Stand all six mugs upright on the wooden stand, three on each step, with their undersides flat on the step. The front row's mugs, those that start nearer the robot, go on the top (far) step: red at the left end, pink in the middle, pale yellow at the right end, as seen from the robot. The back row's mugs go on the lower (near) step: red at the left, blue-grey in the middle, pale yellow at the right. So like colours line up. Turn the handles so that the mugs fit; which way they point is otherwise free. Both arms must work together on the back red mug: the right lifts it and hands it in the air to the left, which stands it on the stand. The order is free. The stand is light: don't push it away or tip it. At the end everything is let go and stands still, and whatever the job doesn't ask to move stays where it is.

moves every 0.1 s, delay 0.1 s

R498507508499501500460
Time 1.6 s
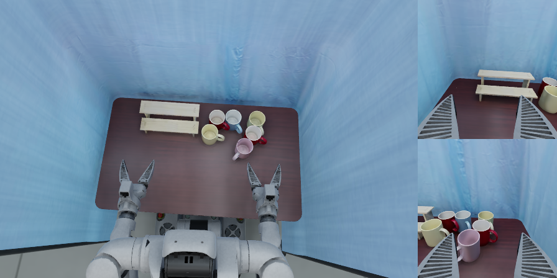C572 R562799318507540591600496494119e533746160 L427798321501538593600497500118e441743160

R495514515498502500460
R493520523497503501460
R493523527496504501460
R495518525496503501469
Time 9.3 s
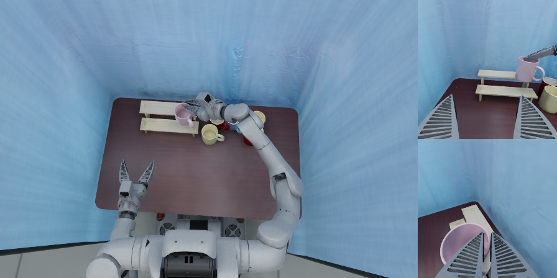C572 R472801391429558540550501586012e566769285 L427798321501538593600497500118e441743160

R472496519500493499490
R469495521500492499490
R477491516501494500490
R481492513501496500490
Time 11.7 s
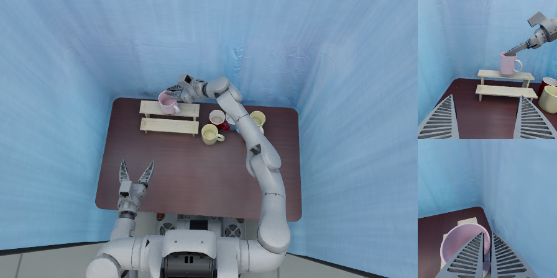C572 R452801405426562527535500594012e543751303 L427798321501538593600497500118e441743160

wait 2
R500505502
R500509503499500501490
R498510503
R498509502
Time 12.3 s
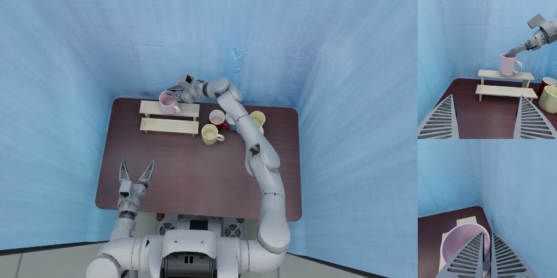C572 R452803406426561527535501594012e542751303 L427798321501538593600497500118e441743160

R498506501
R498504500
R498502499
R499502499
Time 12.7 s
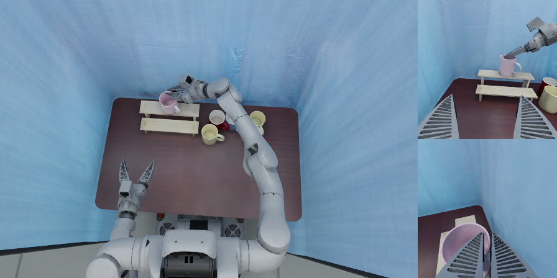C572 R452806406425561527535501594012e540750303 L427798321501538593600497500118e441743160

R499502499500500500515
R499502499500500500515
R499502499500500500513
R500502500
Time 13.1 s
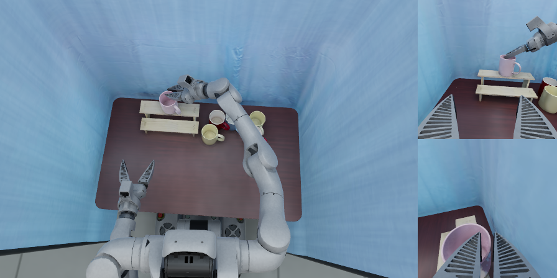C572 R452805406425561527535501594023e540750303 L427798321501538593600497500118e441743160

R500502500
R500502499
hold
R505493498500500503500
R510483498501501506500
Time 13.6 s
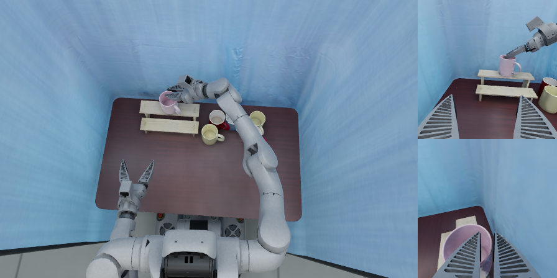C572 R452805406425560527534501594024e542751303 L427798321501538593600497500118e441743160

R515475496502501508500
R518473495502501508500
R527484491501505505500
R534495488500510501500
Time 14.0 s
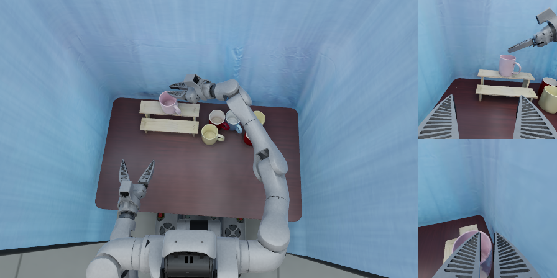C572 R455795405420552529534501594024e550755301 L427798321501538593600497500118e441743160

R538503483499511499500
R524505487499507499500
R524510488499507499500
R529509487499510500500
